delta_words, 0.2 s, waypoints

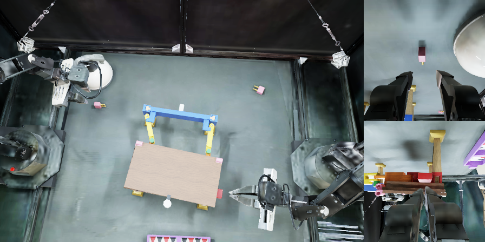R 152 787 75, -85 50 17, -20 0 -98, 0. L -302 849 399, 48 88 -4, 8 0 100, 35. Camera 924, 1 94 35, 100 -1 0

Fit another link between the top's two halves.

R right 0 tipaway 0 L left 1 down 6 near 7 tipnear 2 open 1
